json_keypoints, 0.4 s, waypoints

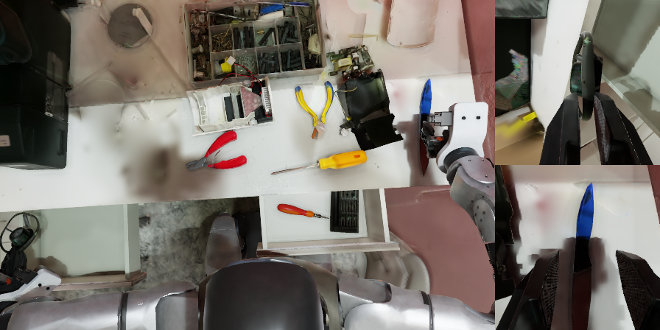R 272 -332 69, 69 -12 -71, -7 -99 10, 41. L 85 481 46, 79 26 -55, -51 -21 -83, 9. Camera 151 -6 703, 11 5 -99, -6 -100 -5
{"right": {"points": [189.1, -316.6, 154.6, 274.1, -301.3, 65.9, 269.6, -361.8, 72.1]}, "left": {"points": [-10.3, 450.4, 111.7, 77.4, 478.4, 33.3, 92.5, 484.5, 57.9]}}

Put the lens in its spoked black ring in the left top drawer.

{"right": {"points": [189.0, -316.4, 154.3, 274.1, -301.6, 65.8, 269.6, -361.3, 71.9]}, "left": {"points": [-23.6, 462.4, 20.2, 33.3, 513.2, -73.0, 45.0, 521.6, -59.2]}}
